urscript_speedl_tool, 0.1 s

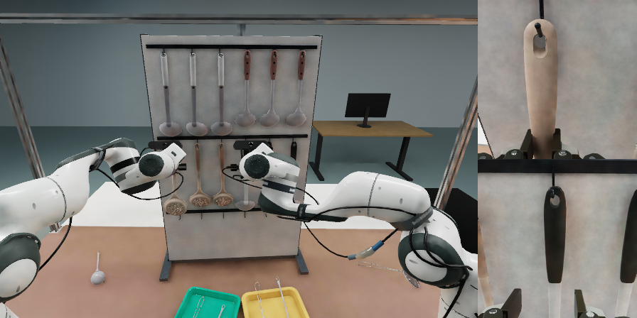R 36 448 989, -4 41 91, 100 -1 5, 51. L -278 471 1033, -6 43 90, 100 0 6, 20. Camera 1057, 0 38 92, 100 0 0

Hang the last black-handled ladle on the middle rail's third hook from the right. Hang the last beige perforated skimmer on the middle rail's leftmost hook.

speedl(in_tool([0.000, 0.000, 0.000, 0.00, 0.00, 0.00]), a=5) # right
rq_move(107) # right
speedl(in_tool([0.000, 0.000, 0.000, 0.00, 0.00, 0.00]), a=5) # left
rq_move(255) # left
